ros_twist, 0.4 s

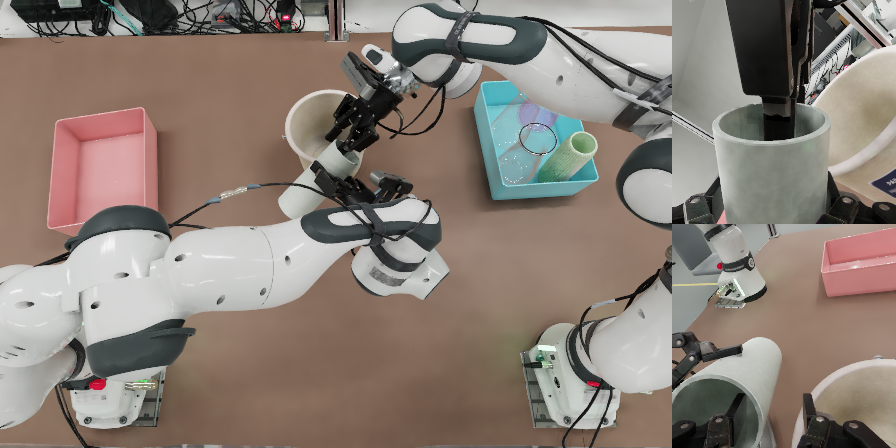R 426 6 255, -42 66 -62, 91 34 -25, 49. L 378 27 237, 79 59 -18, 25 -58 -78, 74. Camera -62 -14 1057, 35 2 -94, 0 -100 -2

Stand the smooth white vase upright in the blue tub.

right_twist: {linear: {x: -0.011, y: -0.002, z: -0.002}, angular: {x: 0.01, y: 0.01, z: 0.02}}
right_gripper: {position: 0.026}
left_twist: {linear: {x: 0.000, y: 0.000, z: 0.000}, angular: {x: 0.00, y: 0.00, z: 0.00}}
left_gripper: {position: 0.034}
